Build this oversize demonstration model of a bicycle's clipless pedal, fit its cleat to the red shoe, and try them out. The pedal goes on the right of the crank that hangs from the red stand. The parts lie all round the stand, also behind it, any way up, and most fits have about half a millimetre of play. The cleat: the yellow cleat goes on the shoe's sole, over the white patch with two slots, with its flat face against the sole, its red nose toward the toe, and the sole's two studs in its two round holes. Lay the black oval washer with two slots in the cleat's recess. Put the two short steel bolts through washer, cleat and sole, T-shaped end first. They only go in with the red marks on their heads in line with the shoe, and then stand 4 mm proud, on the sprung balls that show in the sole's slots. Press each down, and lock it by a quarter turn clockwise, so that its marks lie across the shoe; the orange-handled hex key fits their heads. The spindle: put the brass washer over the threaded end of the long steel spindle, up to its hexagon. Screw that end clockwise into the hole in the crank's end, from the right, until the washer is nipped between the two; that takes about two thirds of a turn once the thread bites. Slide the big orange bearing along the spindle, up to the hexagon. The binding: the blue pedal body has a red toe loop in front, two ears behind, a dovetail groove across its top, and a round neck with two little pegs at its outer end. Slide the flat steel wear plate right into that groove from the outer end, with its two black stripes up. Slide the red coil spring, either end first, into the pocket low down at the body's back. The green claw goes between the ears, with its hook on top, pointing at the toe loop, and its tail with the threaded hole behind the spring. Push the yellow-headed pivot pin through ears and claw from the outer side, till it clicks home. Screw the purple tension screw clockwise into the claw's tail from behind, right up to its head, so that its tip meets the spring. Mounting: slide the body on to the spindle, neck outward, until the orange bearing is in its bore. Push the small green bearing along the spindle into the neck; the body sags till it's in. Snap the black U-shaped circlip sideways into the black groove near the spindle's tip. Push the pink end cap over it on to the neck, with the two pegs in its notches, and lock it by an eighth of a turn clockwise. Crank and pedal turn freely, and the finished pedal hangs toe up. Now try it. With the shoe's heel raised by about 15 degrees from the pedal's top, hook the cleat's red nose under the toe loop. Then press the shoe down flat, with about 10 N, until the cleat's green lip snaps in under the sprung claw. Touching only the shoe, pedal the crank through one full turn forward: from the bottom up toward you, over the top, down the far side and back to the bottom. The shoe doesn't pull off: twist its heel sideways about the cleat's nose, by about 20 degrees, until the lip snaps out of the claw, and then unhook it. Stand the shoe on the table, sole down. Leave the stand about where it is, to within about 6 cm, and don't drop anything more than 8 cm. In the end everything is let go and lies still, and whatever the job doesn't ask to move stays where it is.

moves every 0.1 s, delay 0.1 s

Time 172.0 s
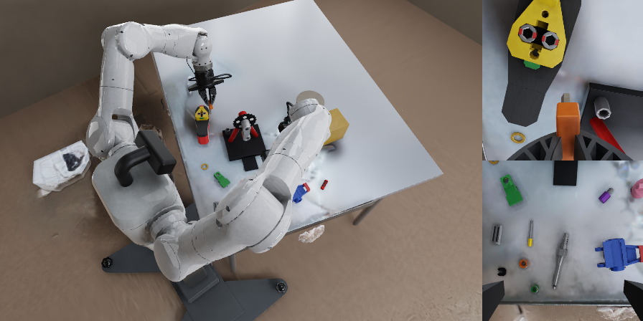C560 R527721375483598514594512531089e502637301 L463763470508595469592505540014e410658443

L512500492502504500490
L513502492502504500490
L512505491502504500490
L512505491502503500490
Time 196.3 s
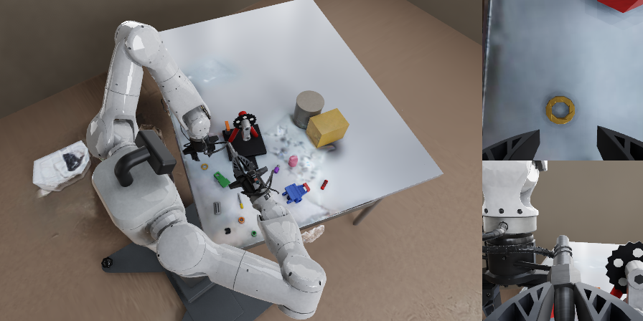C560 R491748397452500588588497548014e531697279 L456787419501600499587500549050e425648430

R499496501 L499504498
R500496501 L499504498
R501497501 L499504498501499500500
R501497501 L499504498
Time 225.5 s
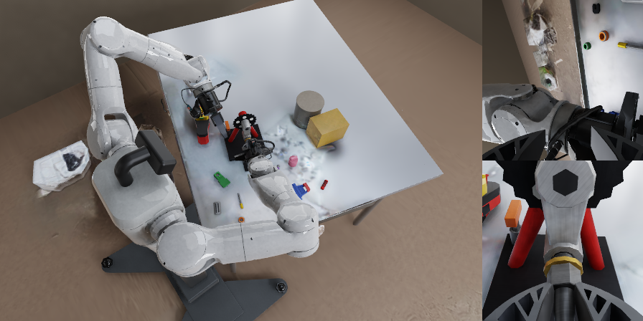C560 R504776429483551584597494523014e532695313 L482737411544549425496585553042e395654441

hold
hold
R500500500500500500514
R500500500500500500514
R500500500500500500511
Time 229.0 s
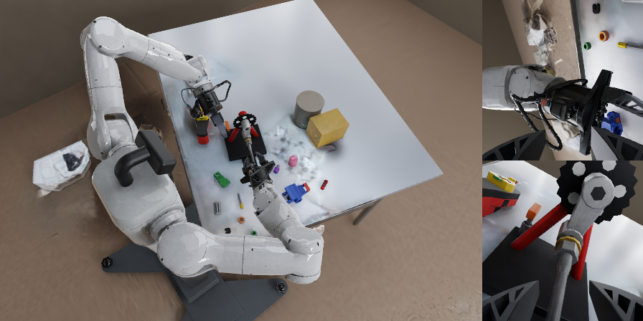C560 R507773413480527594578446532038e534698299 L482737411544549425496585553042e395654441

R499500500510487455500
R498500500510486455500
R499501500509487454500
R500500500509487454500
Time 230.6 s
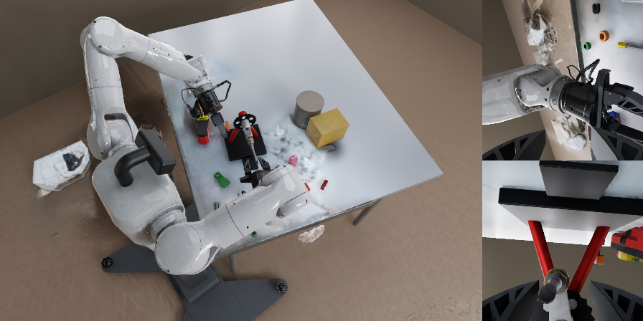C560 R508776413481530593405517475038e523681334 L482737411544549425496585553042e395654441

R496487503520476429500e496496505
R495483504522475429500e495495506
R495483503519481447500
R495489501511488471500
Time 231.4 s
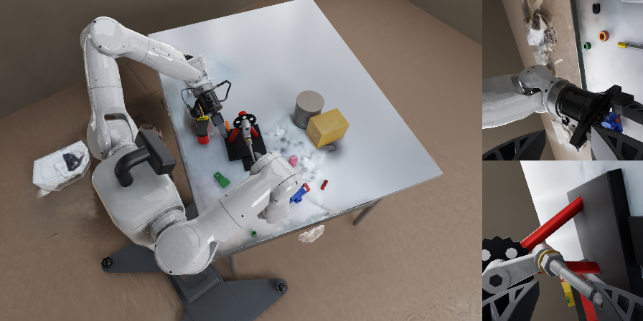C560 R507773413479526594484594471038e518680341 L482737411544549425496585553042e395654441

R500501496505497489500
R501502494507497492500e509511492
R502503492507498493500e512514488
R504501493507499494500
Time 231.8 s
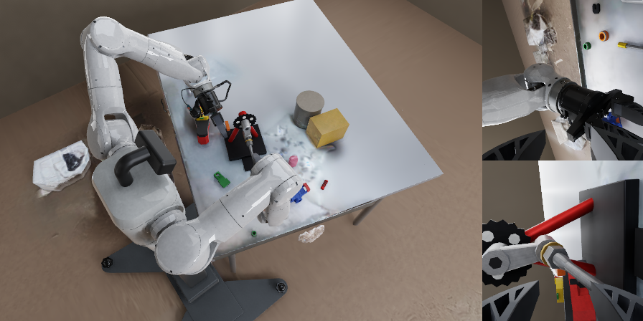C560 R507774412478522595499597477038e518682341 L482737411544549425496585553042e395654441

R501501496504499496500
R501502496503500499500
R502501495504500501500e509510489
R502502494504500501500e510511487
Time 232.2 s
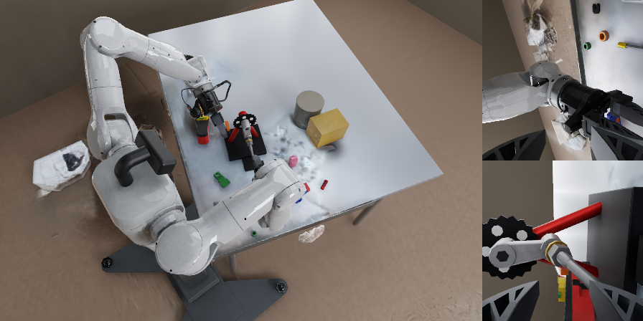C560 R508774410478516596505599485038e521685339 L482737411544549425496585553042e395654441

R503501496504500501500
R501501496503500501500
R501501496503500501500
R501501496
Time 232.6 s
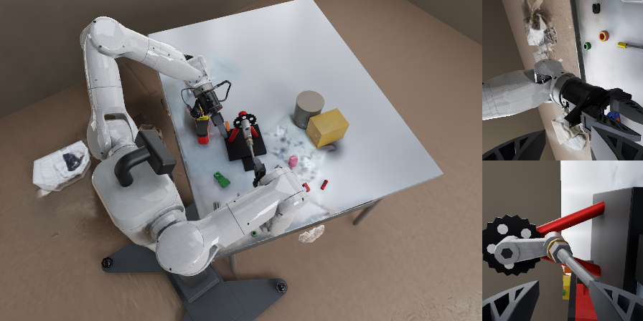C560 R508774408477510597504600491038e524690336 L482737411544549425496585553042e395654441

R502501497502500501500
R502500497503500501500e506508491
R501501496503500501500e506509490
R502501497
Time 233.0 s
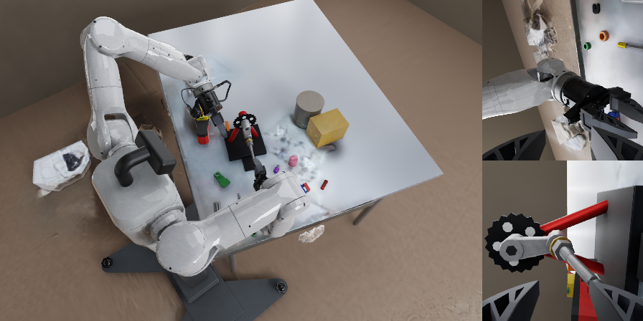C560 R509774407477506597503600494038e525692334 L482737411544549425496585553042e395654441

R501500498502500500500
R501500497503500500500
R501501496
R501501497502500501500
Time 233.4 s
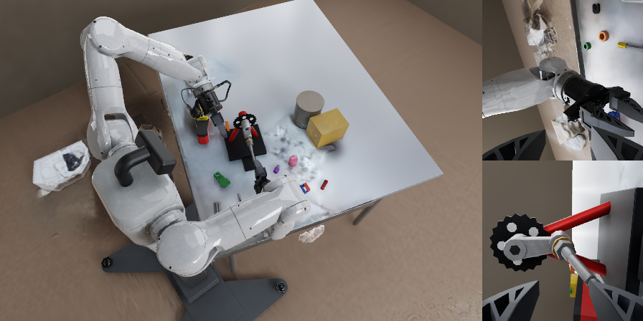C560 R509775406477503597502600497038e526695332 L482737411544549425496585553042e395654441

R501500497503500501500
R500501497
hold
hold
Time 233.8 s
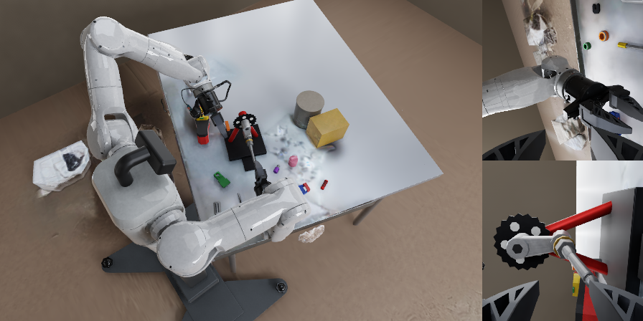C560 R509775404477501597501600500038e526697332 L482737411544549425496585553042e395654441

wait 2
R499500506501500499500
R499500511501500498500
R498500513500499497500
R498500513500499497500
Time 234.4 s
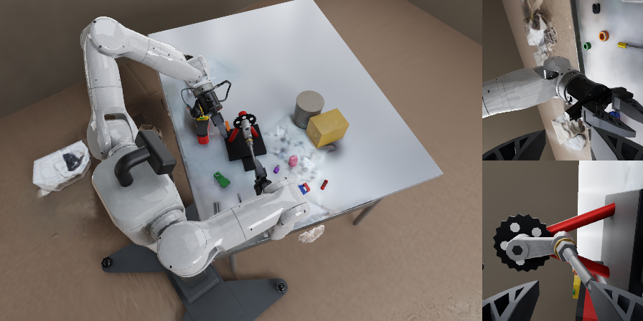C560 R509775407477500597503600501038e526697332 L482737411544549425496585553042e395654441

R499499513501500497500
R499499511
R498500510500500499500
R499500509500500498500
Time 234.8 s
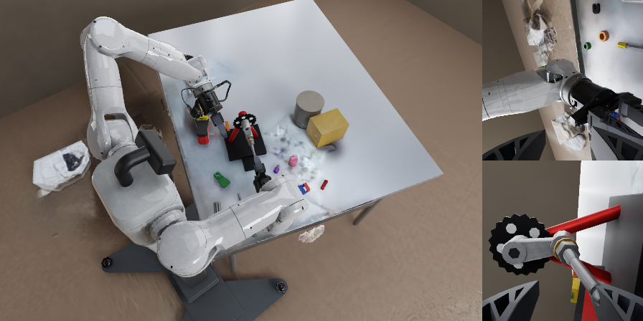C560 R508775411476500597507600502038e525697334 L482737411544549425496585553042e395654441

R499500506
R499500505
R499500506500500499500
R499500507
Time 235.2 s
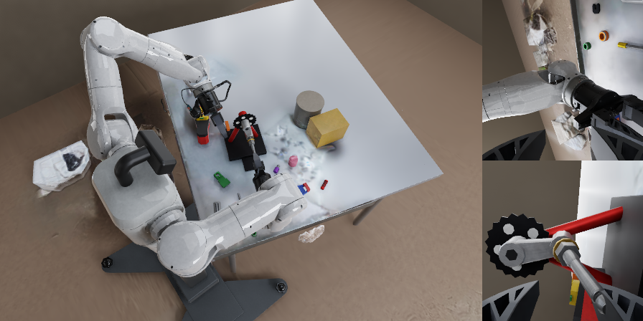C560 R508775414476500597508600502038e524697336 L482737411544549425496585553042e395654441

R500501506
R500501506500500499500
R499500505
R499500505
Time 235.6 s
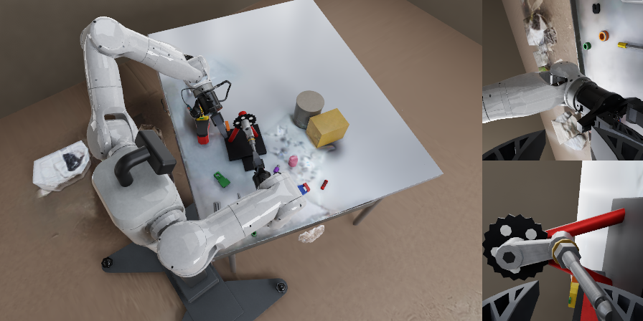C560 R508775416476500597510600502038e523698336 L482737411544549425496585553042e395654441

R500500505501500499500
R500500504
R499500504
R499500504
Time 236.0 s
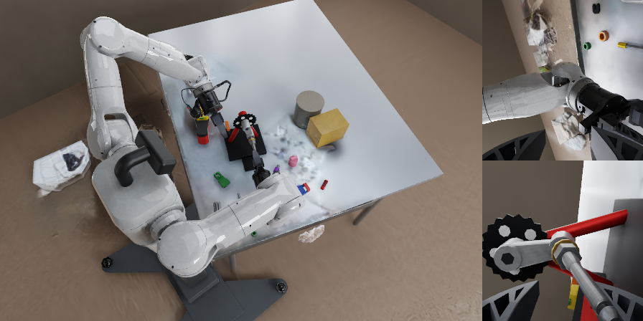C560 R507775417476500597511599503038e523698337 L482737411544549425496585553042e395654441

R500500504
R500500503
R500500503500500499500
R499500504
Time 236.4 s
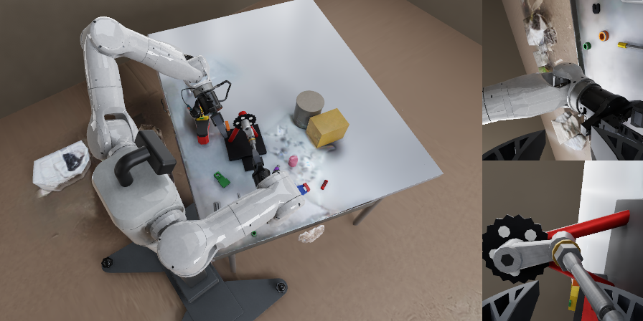C560 R507775418476499597511599503038e523698338 L482737411544549425496585553042e395654441

R499500504
R500500504
R500500504
R500500503
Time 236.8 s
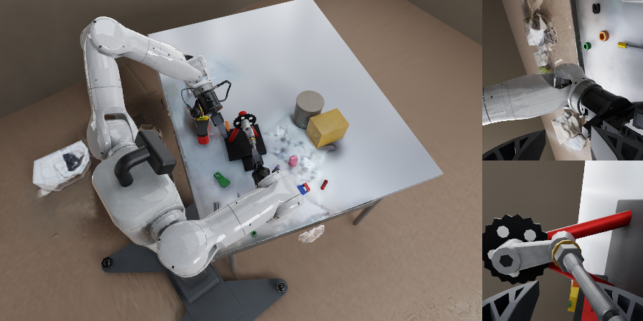C560 R507775420476499597512599504038e522698338 L482737411544549425496585553042e395654441

hold
R500501501499500500462
R500501501499500500462
R500500501500500500476
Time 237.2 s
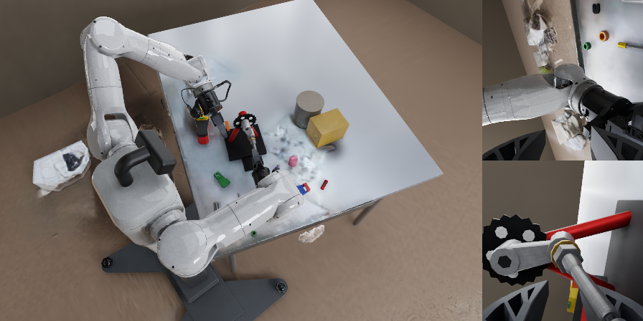C560 R507775420476500597512599503015e522698338 L482737411544549425496585553042e395654441

R500500501500500500495
hold
hold
hold
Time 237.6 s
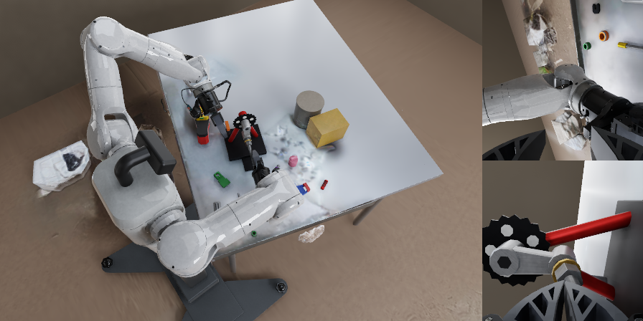C560 R507775420476500597512599503000e522698338 L482737411544549425496585553042e395654441

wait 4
R501499499
R502498499
R504496497
R505495496
R506496491
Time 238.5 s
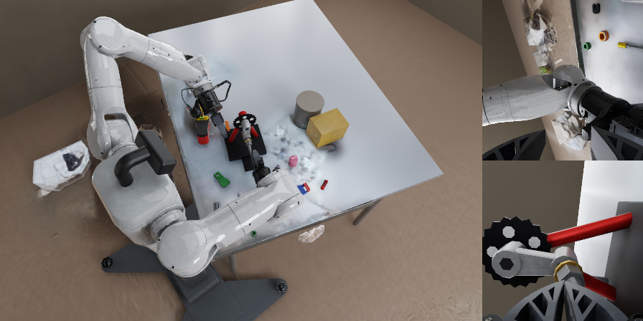C560 R508774420476500597512599503000e522698338 L482737411544549425496585553042e395654441

R505497487
R504499488
R504499488
R503500487
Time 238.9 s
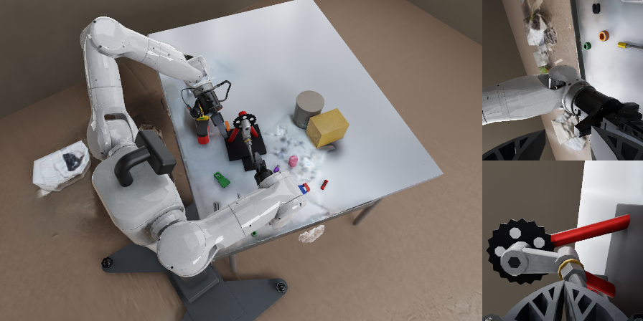C560 R509773416476500597512599503000e523696336 L482737411544549425496585553042e395654441

R504500486
R503500488
R502500492
R501500492
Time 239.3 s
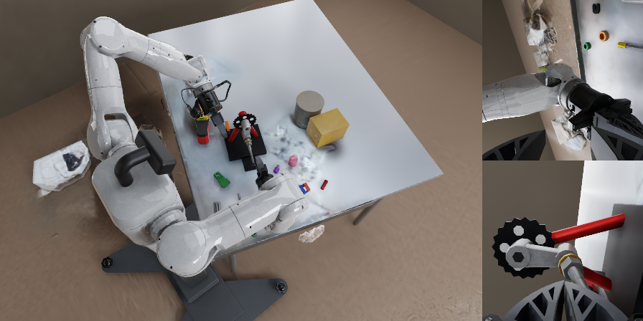C560 R511773411476500597512599503000e525696334 L482737411544549425496585553042e395654441

R501500491
R502501491
R501501492
R501501492500500501500
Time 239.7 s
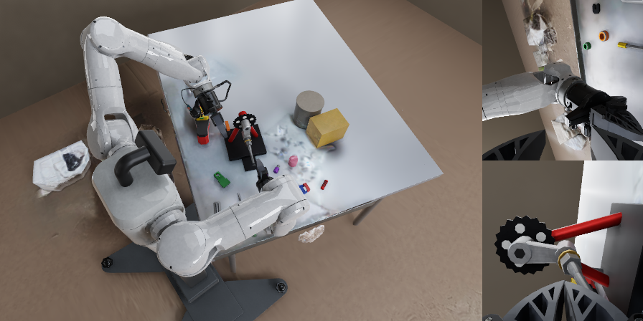C560 R511773408476500597512599503000e525696333 L482737411544549425496585553042e395654441

R501501493
R500501493
R499501493
R499502494499500501540
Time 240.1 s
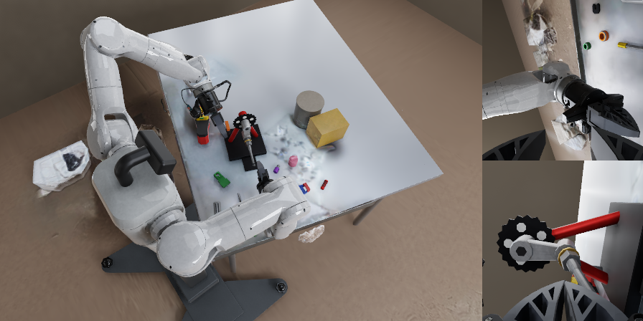C560 R511774406476500597511599503000e526696332 L482737411544549425496585553042e395654441

R500502495499500502540
R499501496500500502540
R499502496500500502540
R499502496499500502529
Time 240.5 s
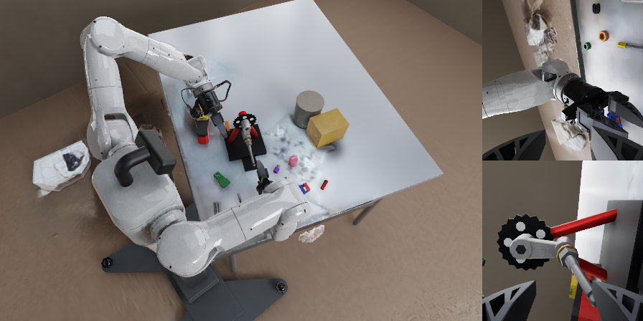C560 R511774405476500597509600502050e526696332 L482737411544549425496585553042e395654441

R499501496499500502514
R499501496
R499501496500500502500
R499501496
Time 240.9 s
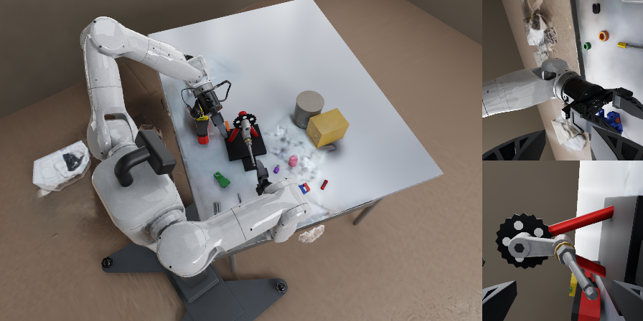C560 R511775403476500597506600502071e526697331 L482737411544549425496585553042e395654441

R498503496499500503500
R498503497499500504500
R498503497499500505500
R498501498
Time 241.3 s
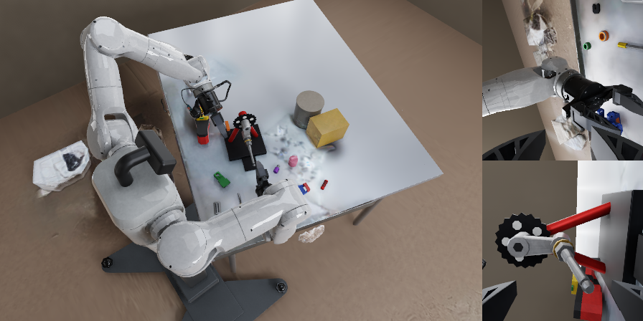C560 R510776402476500597502600500071e526697331 L482737411544549425496585553042e395654441

hold
hold
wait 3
R499500504
R498500508500500499500
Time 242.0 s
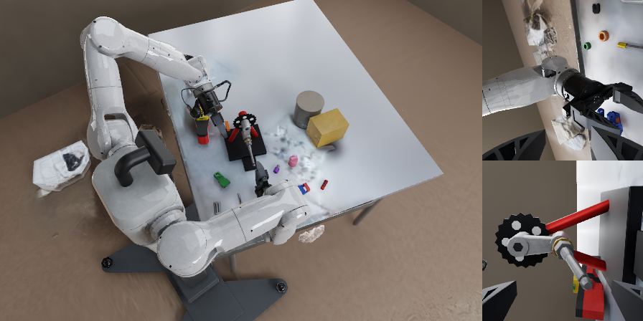C560 R510776402476500597500600500071e526698331 L482737411544549425496585553042e395654441

R497500512
R497500514
R497500514500500498500
R497500511
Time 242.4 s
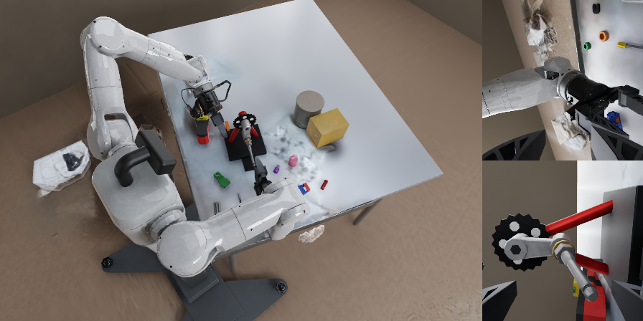C560 R509775407476500597501600500071e526698332 L482737411544549425496585553042e395654441

R498500510
R499500510
R498500509501500499500
R498500508
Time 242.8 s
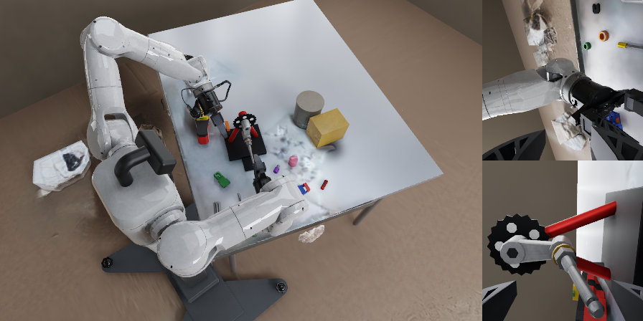C560 R508775411476500597502600501071e525698334 L482737411544549425496585553042e395654441

R498501507
R498501507
R498501506
R499500504
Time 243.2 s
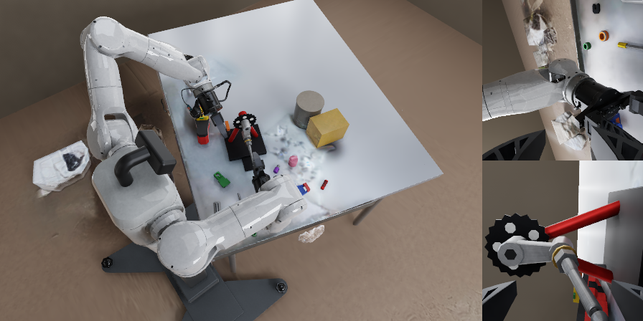C560 R507775413476499597503600501071e524699335 L482737411544549425496585553042e395654441

R500500504
R500500505
R499500505500500499500
R499500505
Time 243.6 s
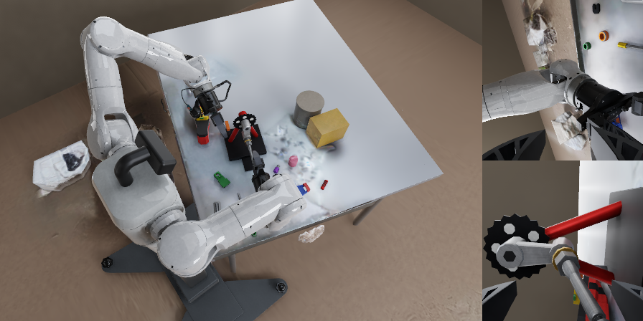C560 R507775414476499597503600501071e524699336 L482737411544549425496585553042e395654441

R499500504
R500500504
R500500504
R500500505
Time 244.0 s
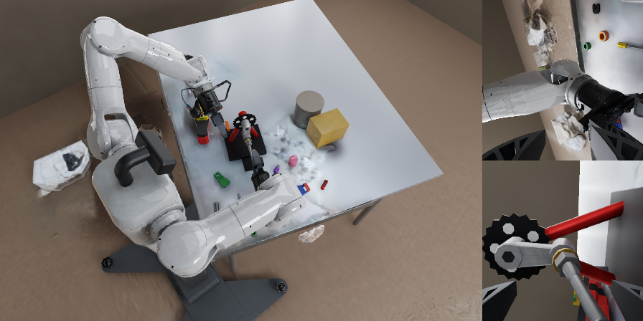C560 R506775416476500597503600501071e523699336 L482737411544549425496585553042e395654441

R499501505
R499501504
R499501503
R499500504
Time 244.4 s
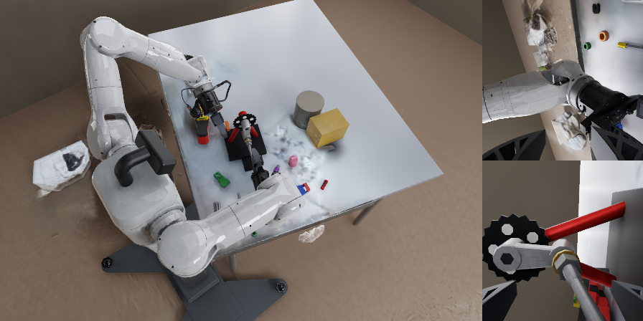C560 R506775417476499597504600501071e523699337 L482737411544549425496585553042e395654441

R499500504
R500500503
hold
hold
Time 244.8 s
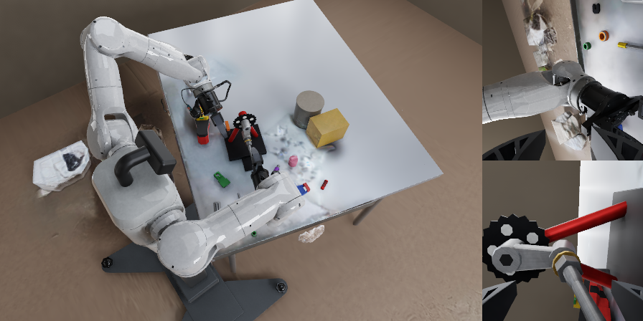C560 R506775418476499597504600501071e523699337 L482737411544549425496585553042e395654441

R500500501500500499460
R500500501500500499460
R500500501500500500460
R500500500500500500461
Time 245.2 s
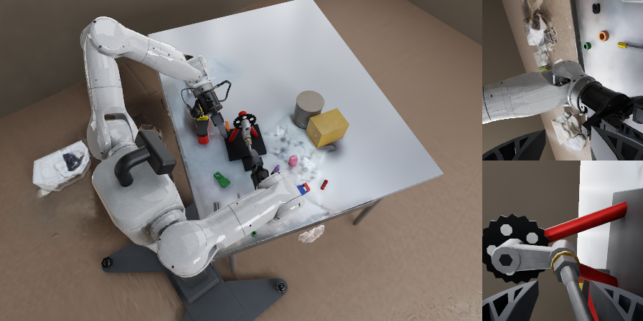C560 R506775418476500597504600501033e523699337 L482737411544549425496585553042e395654441

R500500500500500500474
R500500501500500500491
R500500501500500500491
R500500500500500500491
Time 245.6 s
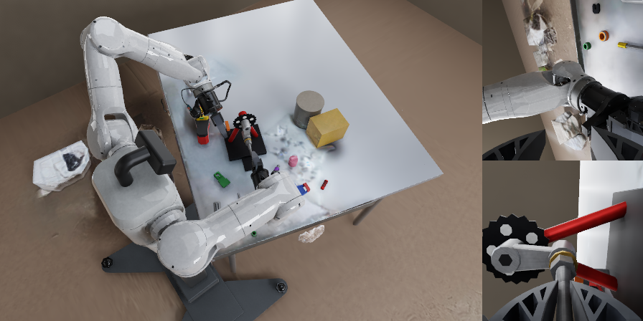C560 R506775418476500597504600501010e523699337 L482737411544549425496585553042e395654441

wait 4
R501500500
R502500501500499500491
R501500501496499515491
R500500501492499530491
R501500500491500535491
R502500500491501534491
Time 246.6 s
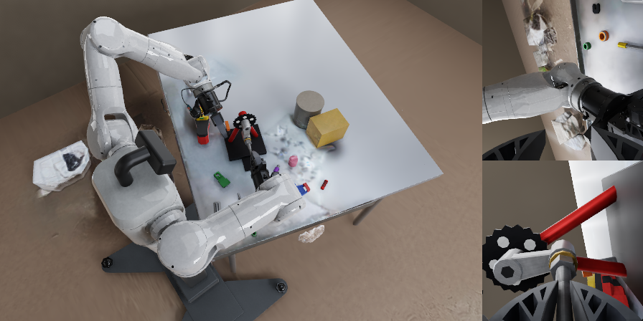C560 R506775419474500597474596493010e524699336 L482737411544549425496585553042e395654441

R501500500491501534491
R501501500491500535491
R500501500492500535491
R500501500492500534491
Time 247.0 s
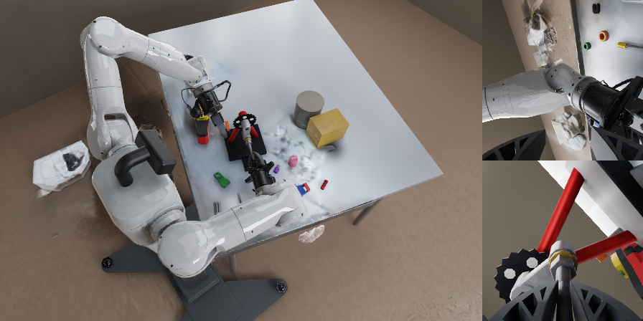C560 R506775419475500597429568482010e525701332 L482737411544549425496585553042e395654441

R500501499491500534491e510509478
R500501500491500534491e517519454
R502500499491501536491
R502500498491501539491e509522458
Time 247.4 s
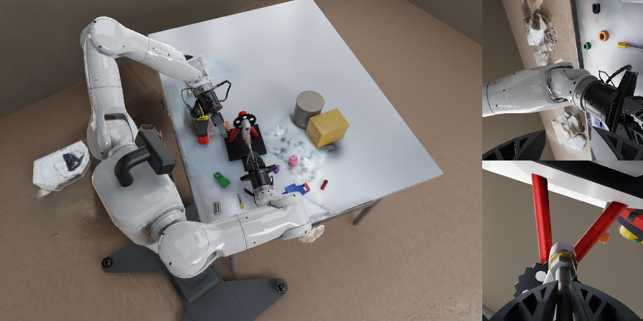C560 R506775419474500597407526475010e529705324 L482737411544549425496585553042e395654441

R502499497490501542491e506521463
R502499497489500543491e503522463
R502499497490500544491e501522465
R502500497490501542491
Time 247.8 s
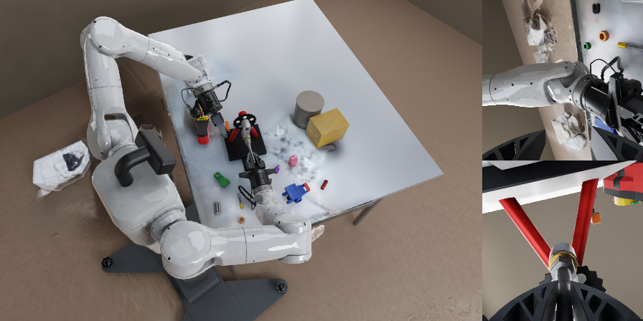C560 R506775419474500597407471475010e531712311 L482737411544549425496585553042e395654441

R500500500500500500491
R500500500500500500491
R499501500497499511491
R499500499499500505491
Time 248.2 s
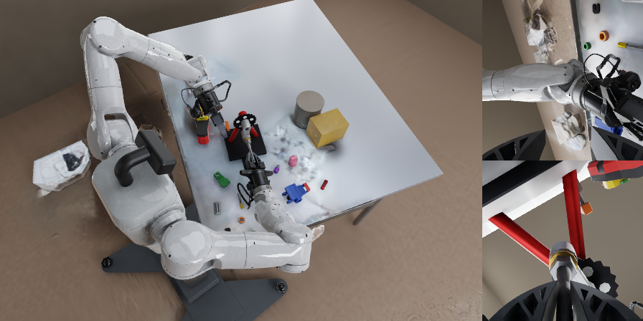C560 R506775419474500597416451477010e531715307 L482737411544549425496585553042e395654441

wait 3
R501501500
R502502502
R501502503498501507491
R500501503496501514491
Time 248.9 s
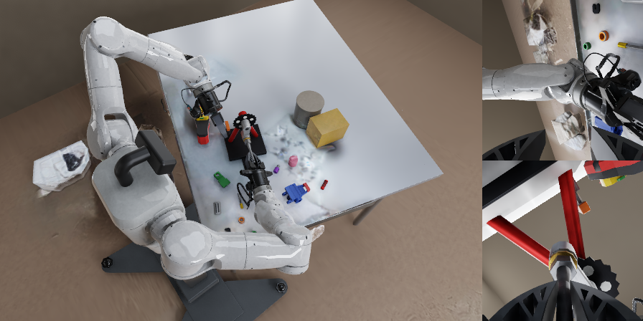C560 R506775420474499597418448478010e531716306 L482737411544549425496585553042e395654441

R499501501495500516491
R499501499496500516491
R499501499496500516491
R499501499496500516491
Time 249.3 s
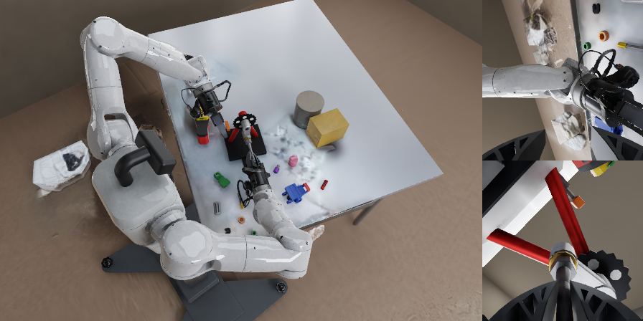C560 R506775420475500597432429482010e530718304 L482737411544549425496585553042e395654441

R500501500496500516491
R499501501496500516491
R499500501496500515491
R500501501496500515491
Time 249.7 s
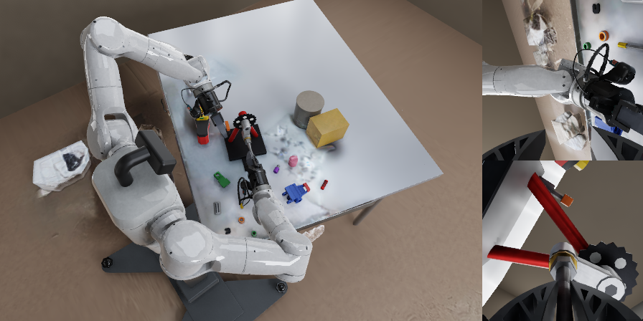C560 R506775420475500597448416486010e530719302 L482737411544549425496585553042e395654441

R500501500496500516491
R499501500496500516491
R500501500496500516491
R499501500496500516491
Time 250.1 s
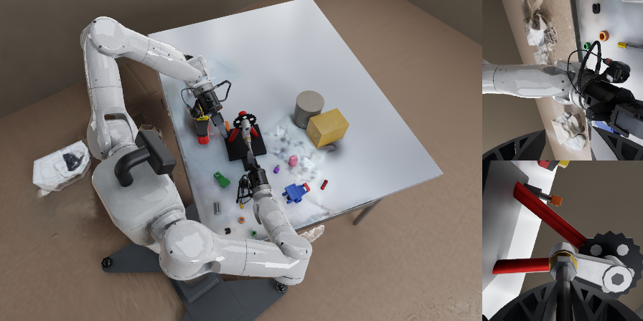C560 R506775420475500597471405492010e530720301 L482737411544549425496585553042e395654441

R499500499496500515491
R500500499496500515491
R500501501496500516491
R499501503496500516491
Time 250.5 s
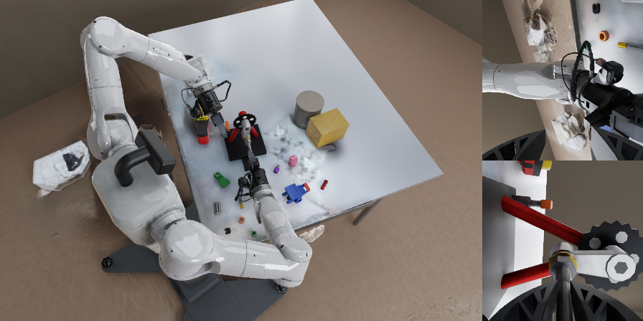C560 R506775420474500597494400498010e529721299 L482737411544549425496585553042e395654441

R499500504496500515491e501498504
R500500503495500515491e501497503
R498501502495500515491
R497501501496500515491
